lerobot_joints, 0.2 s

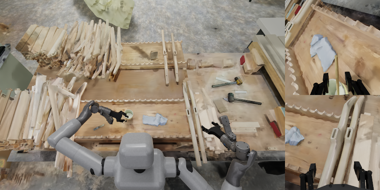R joints -67 44 105 -122 48 59 70, 257 -441 268, 75 29 -60, 35 -94 -1, 72. L joints 75 117 -55 -93 -43 -51 -51, 365 125 109, -16 -88 -45, -64 44 -63, 32. Camera -88 -28 1207, 52 2 -85, 1 -100 -2
{"right_j1.pos": -67.3, "right_j2.pos": 43.6, "right_j3.pos": 104.6, "right_j4.pos": -121.9, "right_j5.pos": 48.0, "right_j6.pos": 59.1, "right_j7.pos": 69.6, "right_grip.pos": 100, "left_j1.pos": 75.4, "left_j2.pos": 116.9, "left_j3.pos": -55.2, "left_j4.pos": -92.7, "left_j5.pos": -42.6, "left_j6.pos": -51.3, "left_j7.pos": -51.1, "left_grip.pos": 44}

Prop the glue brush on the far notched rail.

{"right_j1.pos": -67.3, "right_j2.pos": 43.6, "right_j3.pos": 104.6, "right_j4.pos": -121.9, "right_j5.pos": 48.0, "right_j6.pos": 59.1, "right_j7.pos": 69.6, "right_grip.pos": 100, "left_j1.pos": 75.5, "left_j2.pos": 117.0, "left_j3.pos": -55.2, "left_j4.pos": -92.9, "left_j5.pos": -42.8, "left_j6.pos": -50.9, "left_j7.pos": -51.1, "left_grip.pos": 0}
